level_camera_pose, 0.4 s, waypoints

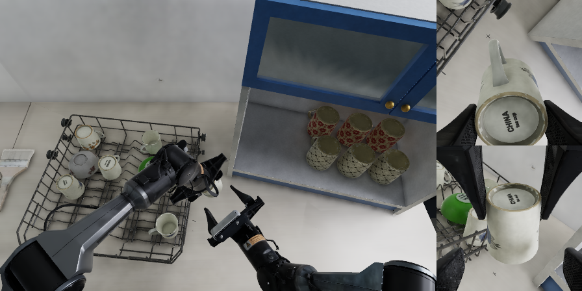R 39 692 253, -50 27 83, 75 -35 56, 83. L -1 671 292, 26 94 24, 75 -35 57, 54. Camera 871, 4 85 52, 100 -4 0
R510673313450527583575465556083 L500668323526594524575465557054

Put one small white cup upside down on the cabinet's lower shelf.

R502677325450525583574464556082 L500668323526594524575465557041
